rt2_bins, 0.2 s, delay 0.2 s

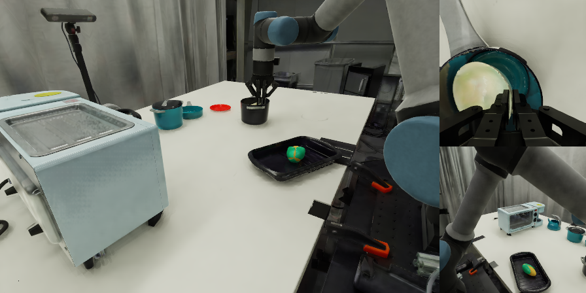R 578 -318 81, 0 0 -100, -98 -22 0, 4. Camera 187 496 348, 52 -72 -45, -82 -58 -3

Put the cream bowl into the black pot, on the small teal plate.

0 128 128 127 128 128 128 249
